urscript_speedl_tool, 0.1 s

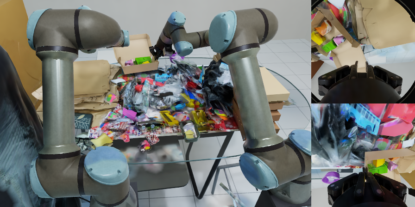R 5 637 1260, -32 85 43, -93 -20 -30, 3. L -237 571 1307, 25 72 65, -96 7 28, 29. Camera 784, 0 61 80, 100 0 0

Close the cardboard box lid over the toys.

speedl(in_tool([0.000, 0.000, 0.000, 0.00, 0.00, 0.00]), a=5) # right
rq_move(255) # right
speedl(in_tool([-0.154, 0.009, 0.044, 0.14, 0.21, 1.43]), a=5) # left
rq_move(167) # left
